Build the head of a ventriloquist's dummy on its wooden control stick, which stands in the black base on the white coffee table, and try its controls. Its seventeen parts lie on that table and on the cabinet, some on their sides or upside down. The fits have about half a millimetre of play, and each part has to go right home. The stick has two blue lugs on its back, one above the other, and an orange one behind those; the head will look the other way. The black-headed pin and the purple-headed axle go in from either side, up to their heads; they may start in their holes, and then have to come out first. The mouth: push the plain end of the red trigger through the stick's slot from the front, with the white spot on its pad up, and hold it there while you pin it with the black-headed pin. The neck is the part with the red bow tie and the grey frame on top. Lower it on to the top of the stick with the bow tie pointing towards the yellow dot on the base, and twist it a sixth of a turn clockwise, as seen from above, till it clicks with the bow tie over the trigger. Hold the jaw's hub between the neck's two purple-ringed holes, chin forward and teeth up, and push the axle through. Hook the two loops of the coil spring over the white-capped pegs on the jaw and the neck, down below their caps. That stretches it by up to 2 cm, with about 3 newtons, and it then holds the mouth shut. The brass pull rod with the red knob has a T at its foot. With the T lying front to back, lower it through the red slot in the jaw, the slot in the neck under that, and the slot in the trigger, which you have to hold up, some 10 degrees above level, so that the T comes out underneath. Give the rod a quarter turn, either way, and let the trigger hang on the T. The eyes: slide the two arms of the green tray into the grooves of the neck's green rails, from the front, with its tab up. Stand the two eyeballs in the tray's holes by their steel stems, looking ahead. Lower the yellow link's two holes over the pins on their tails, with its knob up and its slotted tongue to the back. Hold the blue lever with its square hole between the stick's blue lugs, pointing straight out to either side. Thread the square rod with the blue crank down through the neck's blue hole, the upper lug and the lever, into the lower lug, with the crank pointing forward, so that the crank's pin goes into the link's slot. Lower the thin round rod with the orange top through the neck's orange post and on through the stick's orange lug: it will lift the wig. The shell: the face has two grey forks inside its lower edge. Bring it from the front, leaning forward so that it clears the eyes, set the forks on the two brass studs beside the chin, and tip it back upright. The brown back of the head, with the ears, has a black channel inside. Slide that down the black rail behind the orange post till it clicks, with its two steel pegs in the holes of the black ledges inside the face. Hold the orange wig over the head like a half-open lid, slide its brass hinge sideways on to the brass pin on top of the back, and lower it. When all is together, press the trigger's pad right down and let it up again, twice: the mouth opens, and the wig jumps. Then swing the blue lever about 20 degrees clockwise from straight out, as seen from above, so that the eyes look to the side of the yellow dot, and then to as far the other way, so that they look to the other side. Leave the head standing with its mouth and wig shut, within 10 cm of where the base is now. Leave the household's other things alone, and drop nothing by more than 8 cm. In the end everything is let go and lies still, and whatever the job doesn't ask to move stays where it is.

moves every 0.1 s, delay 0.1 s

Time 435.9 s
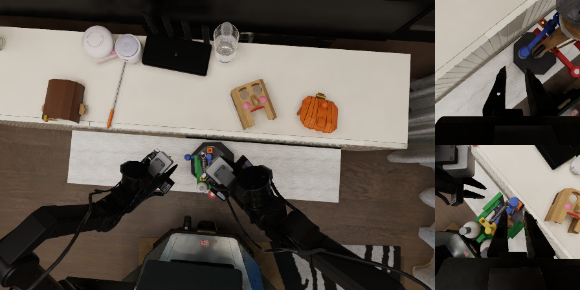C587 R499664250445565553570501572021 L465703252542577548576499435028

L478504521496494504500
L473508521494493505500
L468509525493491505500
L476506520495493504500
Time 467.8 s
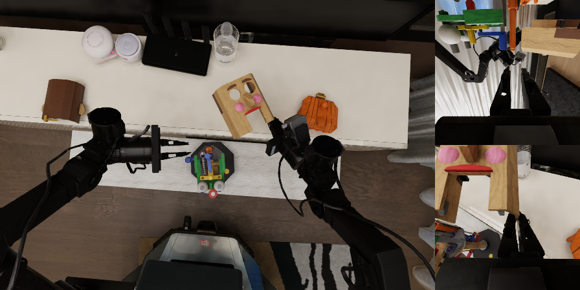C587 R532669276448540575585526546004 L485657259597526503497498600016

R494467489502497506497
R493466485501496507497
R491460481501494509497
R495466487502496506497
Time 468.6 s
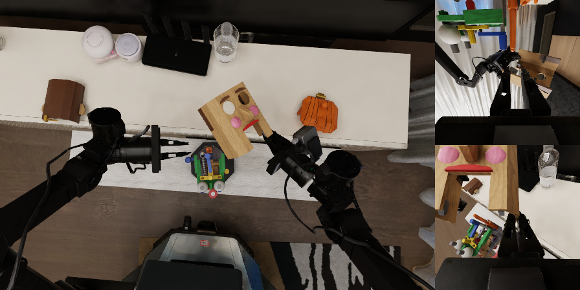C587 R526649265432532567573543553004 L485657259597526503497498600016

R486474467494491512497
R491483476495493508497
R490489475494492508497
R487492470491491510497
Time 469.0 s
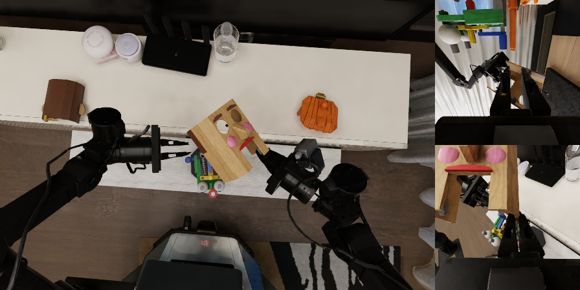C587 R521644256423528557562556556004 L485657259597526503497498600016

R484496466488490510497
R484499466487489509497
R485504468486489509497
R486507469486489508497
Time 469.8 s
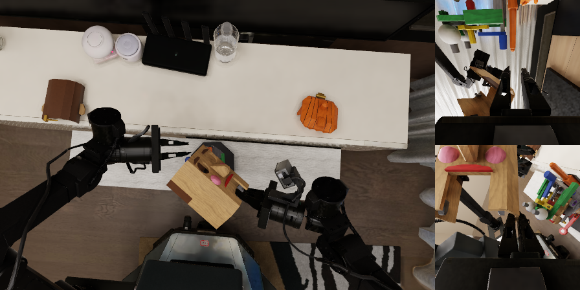C587 R510647232406523525532586540004 L485657259597526503497498600016

R489514470483490505497
R489514470483490505497
R490514471483490504497 L500495499504501500500
R490514471482491504497 L500490498509502501500
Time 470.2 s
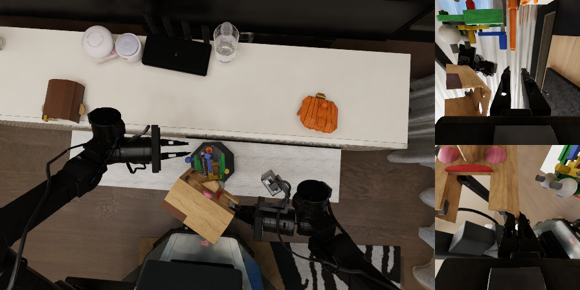C587 R505652220402519506520596520004 L485657259597526503498497600016

R491514471482491504497 L500486497514503502500
R492514470483490504497 L499482497517504502500
R494513472483491503497 L498480498519505502500
R495512473483492502497 L497481498519505503500
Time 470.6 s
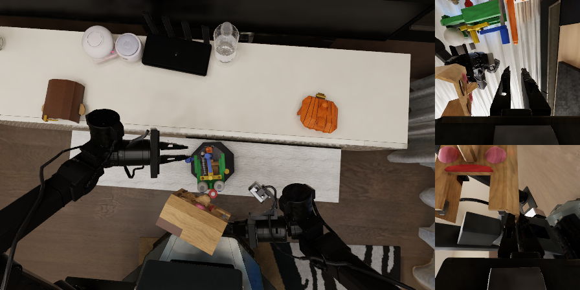C587 R502657210401514490514599499004 L485653256596528502505475597016

R497507482489495501497 L498487499511502502500
R498505487493496501497 L498486499511503502500
R498503488493496502497 L498486497516505503500
R499502491495497502497 L498488498511503501500
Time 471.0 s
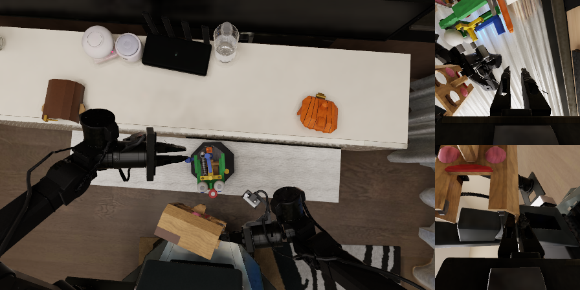C587 R501659204402511483513598486004 L485649255595531502512457590016

R500502495 L498487498510502500500
L497490498512503502500
L498490497512503502500
R500498500 L498491499507502501500
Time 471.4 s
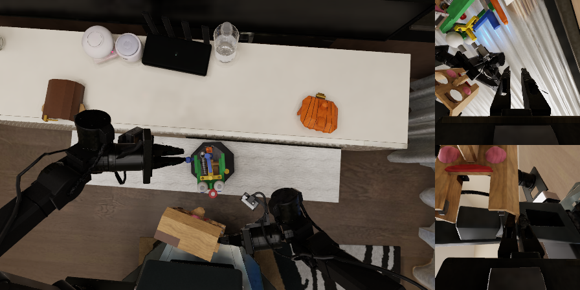C587 R501660203402510481514598484004 L484645254595532503517445582016

R500498500 L498492499506502501500
L498493499508502501500
L498491498509502501500
L497490497509503501500
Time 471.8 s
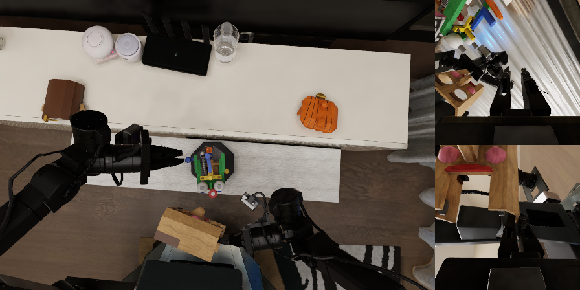C587 R501660203402510481513598484004 L483642253594533503520437575016

L498493499507502501500
L499496501503500501500
hold
hold
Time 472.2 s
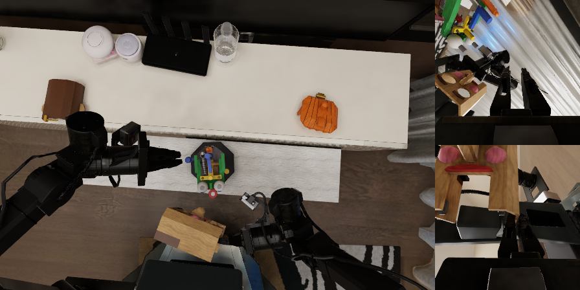C587 R501660203402509481513598484004 L483641252594534503522434571016

hold
hold
L497493498508503501500
L495487494516506502500
L494483493519507503500
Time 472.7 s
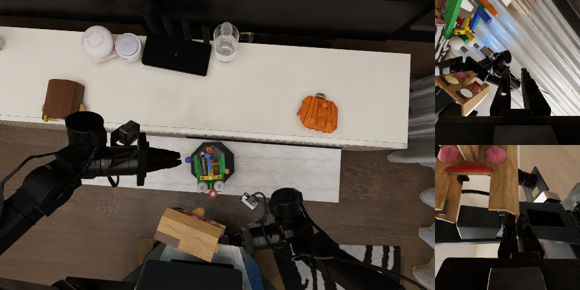C587 R501660203402509481513598484004 L482640252594535502525429565016

L494483492519507503500
L494486492518508503500
L494488492517508503500
L494488492517508503500
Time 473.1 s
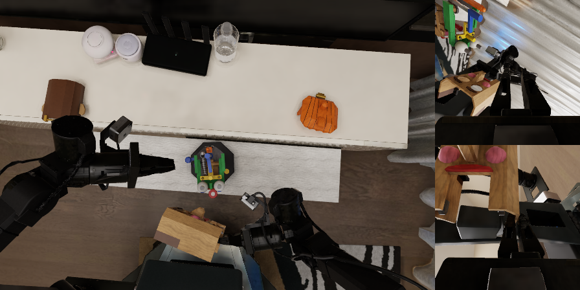C587 R501660203402509481513598484004 L480634248592539502536414537016

L493488491517508503500
L493488491517508503500
L493489491517508504500
L493490491517509503500
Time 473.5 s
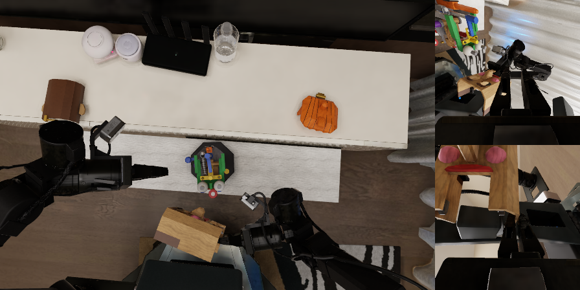C587 R501660203402509481513598484004 L477631245591542501542410514016

L493490491517510503500
L492491491517509503500
L492491491516509503500
L492492490516510504500
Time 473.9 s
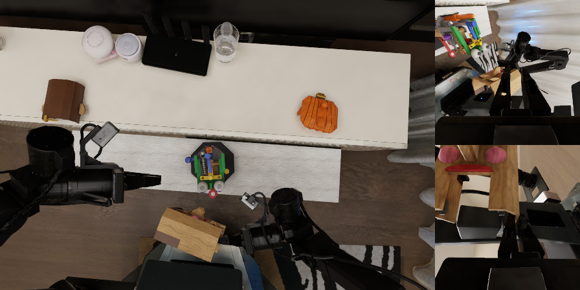C587 R501660203402509481513598484004 L474627241589546500546412485016

L493493490516510504500
L493494490516511503500
L492495491516511503500
L492496491515511503500
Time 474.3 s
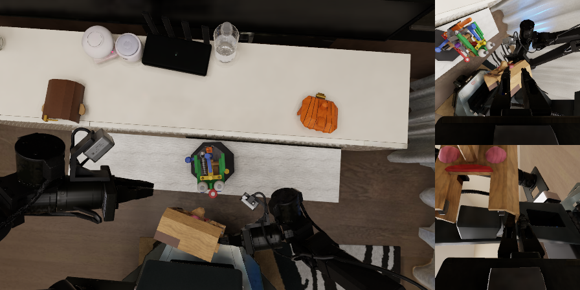C587 R501660203402509481513598484004 L471625237586551498545421458016

L493497491515511503500
L493498491515512503500
L493498491515512504500
L494500492514512504500
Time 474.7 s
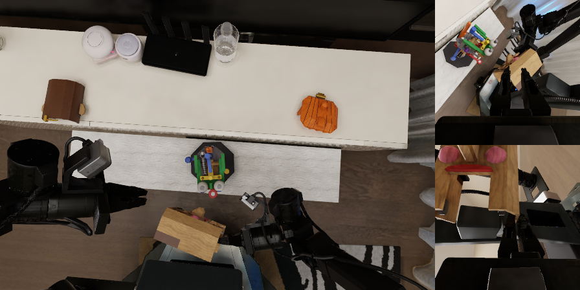C587 R501660203402509481513598484004 L468625234583556495538438432016

L496501492514513503500
L496504493513513503500
L496504492513514504500
L495505493513514504500
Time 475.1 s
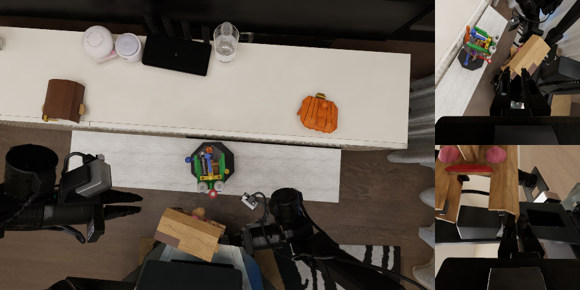C587 R501660203402509481513598484004 L466625231580560492527453416016

L497505493512514503500
L497508494511514504500
L498509494511515504500
L499510495511516503500
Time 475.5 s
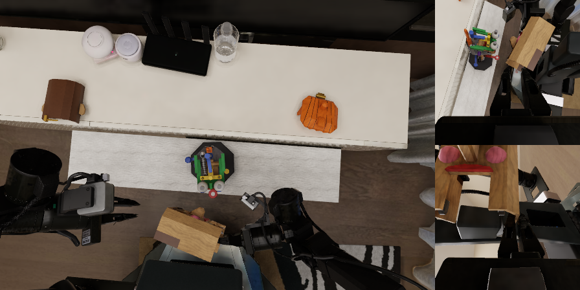C587 R501660203402509481513598484004 L464627228574566488508474404016

L500511495510516503500
L501514496509516504500
L503516496509517504500
L508523498507517504500
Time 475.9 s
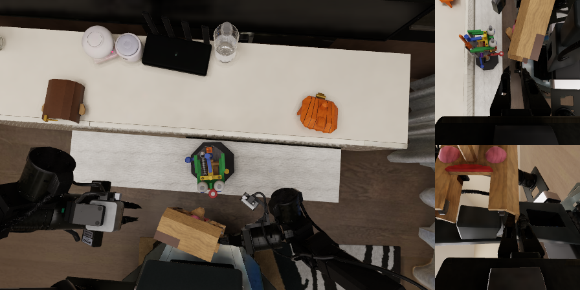C587 R501660203402509481513598484004 L464631226569571483488487402016

L511526499504515504500
L509523500502511504500
L508519500500507503500
L508515501499504502500
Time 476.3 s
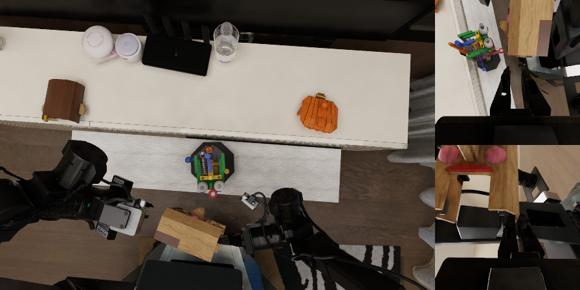C587 R501660203402509481513598484004 L467641226561575474470492405016

L507513501499502502500
L505511501499502502500
L505510501
L505510501
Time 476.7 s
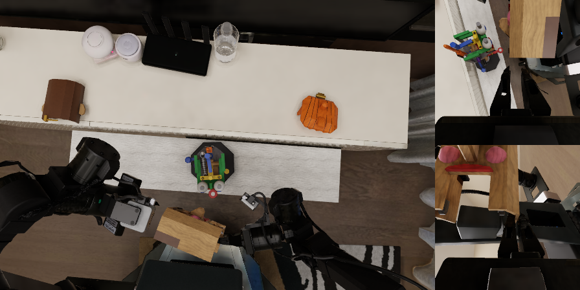C587 R501660203402509481513598484004 L469643226559576473468491406016

L504509501499501501500
L504509500
L504509501499502501500
L503506501
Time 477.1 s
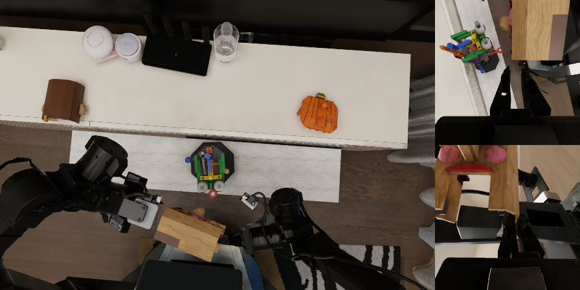C587 R501660203402509481513598484004 L470646226558576471466490406016

L502504501
L501502501
hold
hold
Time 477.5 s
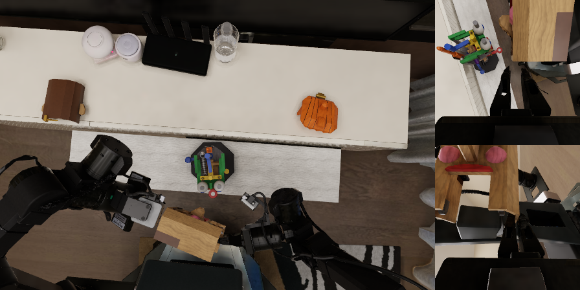C587 R501660203402509481513598484004 L471647226557576470465490407016

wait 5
L502507498500499501500
L505514497
L506516495
L506514495
L504508496
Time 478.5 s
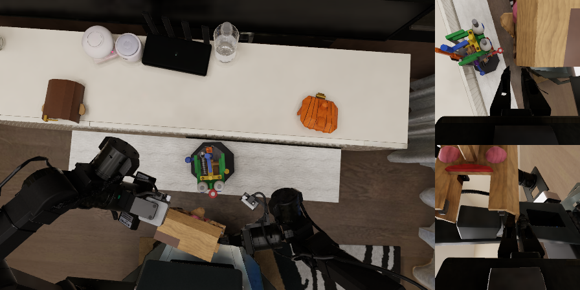C587 R501660203402509481513598484004 L473652225557577471466490407016

L503506497
L504506497
L504506497
L504506496499500501500
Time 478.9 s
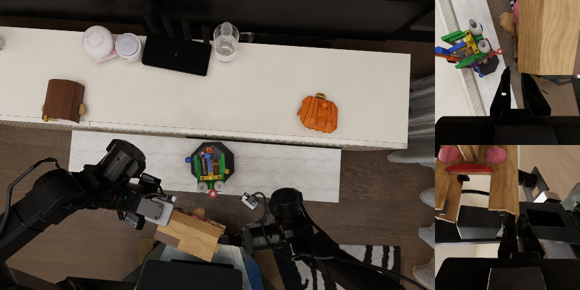C587 R501660203402509481513598484004 L474655225557577471466490407016

L504506497
L504506497
L503506497
L502503498
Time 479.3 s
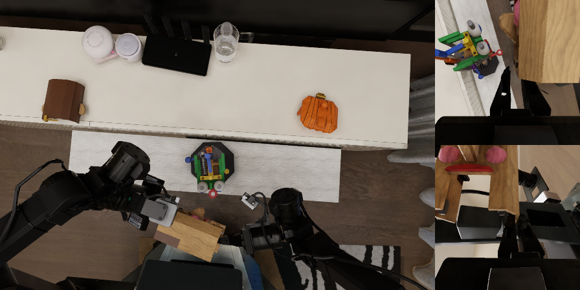C587 R501660203402509481513598484004 L476656224557577471466490407016

hold
hold
hold
hold
L500500499499499500483
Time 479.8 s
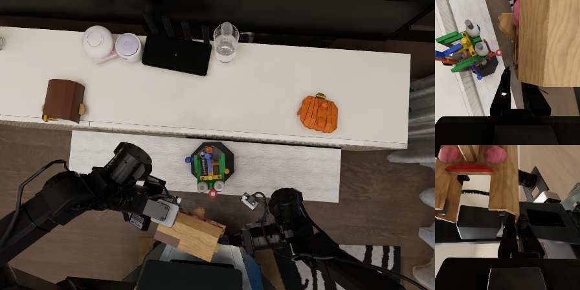C587 R501660203402509481513598484004 L476657224557577470466489407016

L500500499500499500483
L500500500500500500495
hold
hold
